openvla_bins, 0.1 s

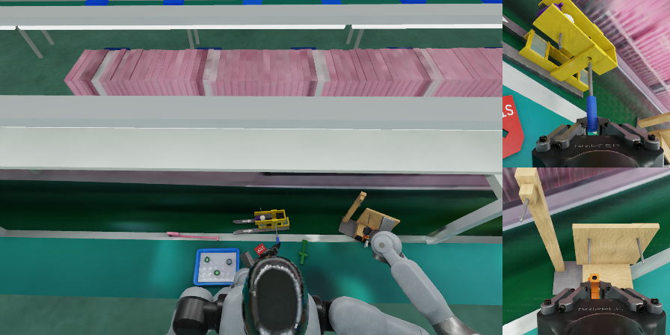R 548 287 1194, 27 6 96, 90 34 -27, 12. L 135 382 1294, 54 -28 80, 64 -48 -60, 14. Camera 1383, -2 -57 -82

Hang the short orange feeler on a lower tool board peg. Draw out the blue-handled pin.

129 124 131 128 128 128 0 128 128 128 128 128 128 0
